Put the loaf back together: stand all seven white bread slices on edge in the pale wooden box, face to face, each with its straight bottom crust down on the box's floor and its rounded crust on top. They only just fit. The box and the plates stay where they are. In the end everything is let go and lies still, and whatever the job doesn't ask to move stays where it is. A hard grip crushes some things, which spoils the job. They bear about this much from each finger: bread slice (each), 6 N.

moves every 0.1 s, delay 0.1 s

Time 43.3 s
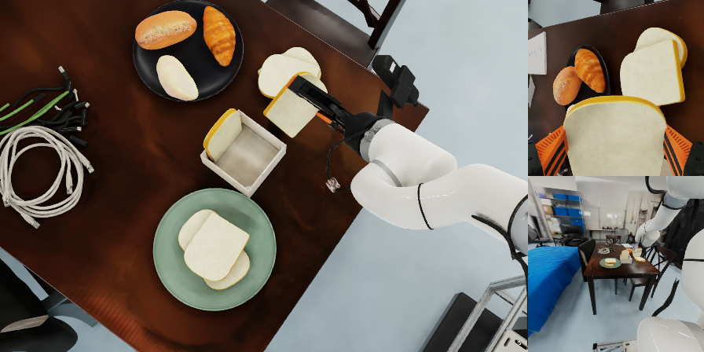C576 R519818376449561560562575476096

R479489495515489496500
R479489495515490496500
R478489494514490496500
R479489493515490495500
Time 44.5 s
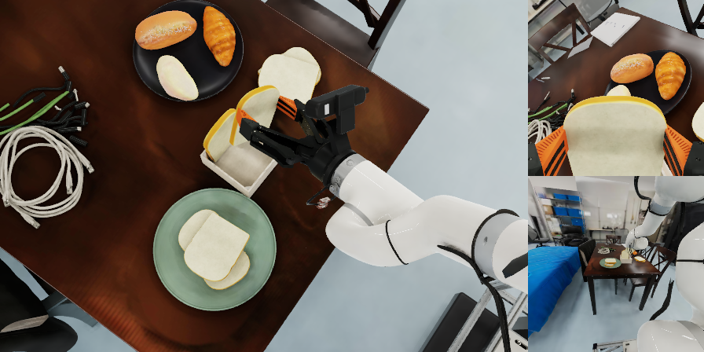C576 R495807366433534566572549549096

R483504485515492493500
R483505486515492494500
R484507487515492494500
R486510490514493494500
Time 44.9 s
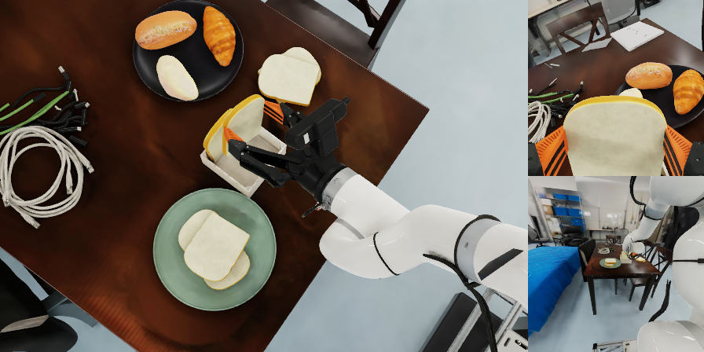C576 R488808360428526565570529566096

R488509493513494495500
R489508494511495496500
R492507497508496497500
R493505500506497498500
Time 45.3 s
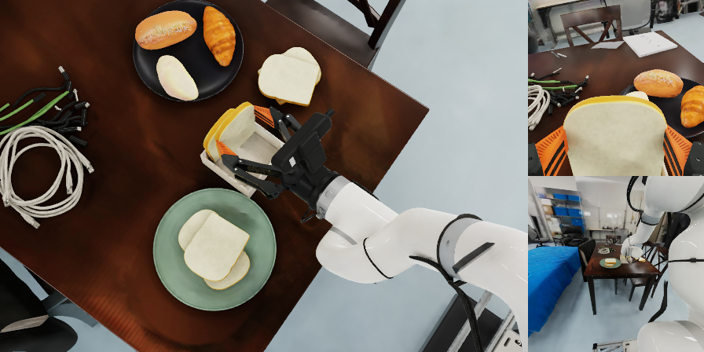C576 R484812357425521563566511575096

R495502503505498499500
R496501503505498499500
R496501503505498499500
R496501503504498499500
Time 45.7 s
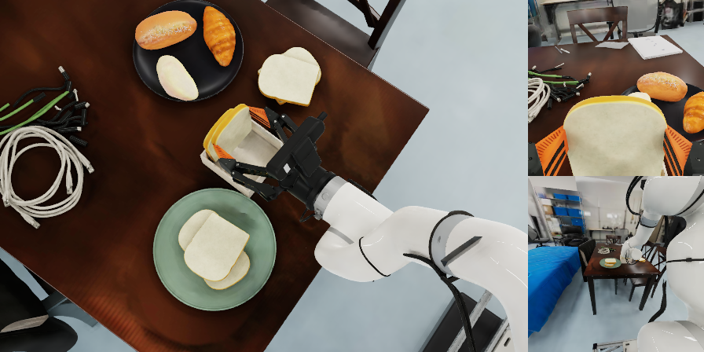C576 R482814358424519561563504577096

R496501503504498499500
R498499502503499500500
R499499502
R499498501
